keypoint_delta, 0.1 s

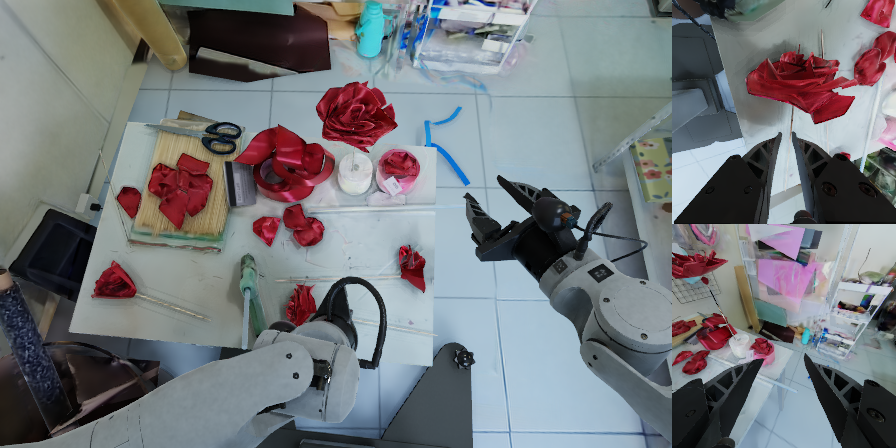R 224 581 249, -35 45 82, 92 0 39, 59. L 13 703 67, 18 94 29, 15 -31 94, 19. Camera 734, 1 95 32, 100 -1 0

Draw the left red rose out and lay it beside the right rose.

R500500500496500498504500502 L496485495500500504499502495
